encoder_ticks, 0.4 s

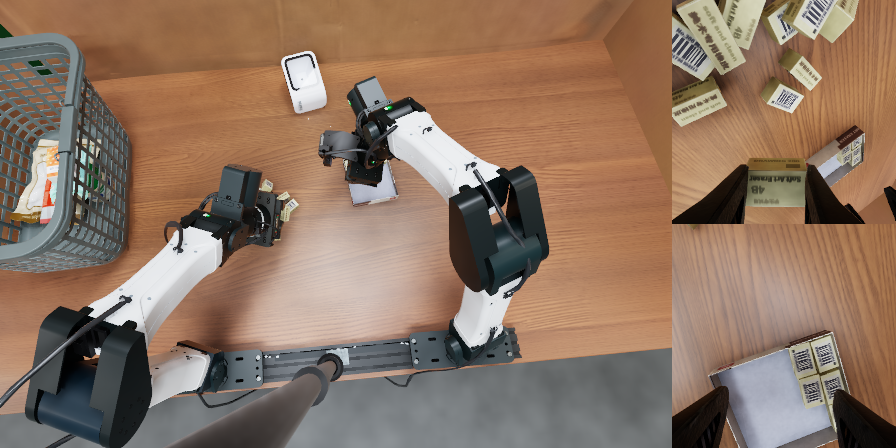R joints 20 112 84 -50 -11 -56, 386 -76 93, 17 26 -95, 97 -23 11, 57. L joints -21 84 43 -20 10 -97, 300 92 87, 39 -37 -84, 85 -22 48, 31. Camera 20 -10 824, 32 -2 -95, -9 -100 -1
2281,3323,3005,1485,1924,1411,57,1805,3000,2538,1825,2167,944,31

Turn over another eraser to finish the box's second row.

2261,3155,2755,1715,1745,1571,58,1893,2918,2382,2051,2381,980,24
